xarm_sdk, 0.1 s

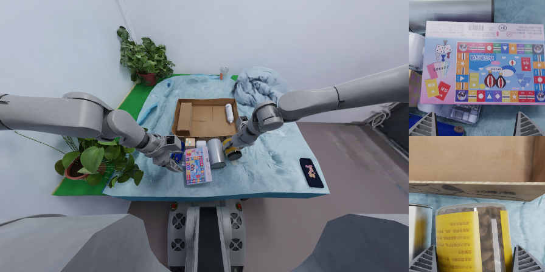R 399 -143 56, 21 11 -97, 12 -99 -9, 85. L 296 141 102, 12 -35 -93, -99 -12 -8, 89. Base. Head 0 54. Camera 51 26 647, 59 -1 -80, 0 -100 1
right.set_servo_cartesian([399.4, -143.2, 56.4, -174.7, -12.6, 5.8])
right.set_gripper_position(602)
left.set_servo_cartesian([295.9, 141.1, 101.8, -175.0, -21.3, -84.9])
left.set_gripper_position(628)
base.move(0.0, 0.0, 0.0)
head.move(0.0, 54.2)

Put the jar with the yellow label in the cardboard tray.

right.set_servo_cartesian([397.1, -143.5, 59.3, -174.7, -12.6, 5.8])
right.set_gripper_position(572)
left.set_servo_cartesian([295.9, 141.1, 102.0, -175.0, -21.3, -84.8])
left.set_gripper_position(629)
base.move(-0.1, 0.0, 0.0)
head.move(0.0, 54.1)
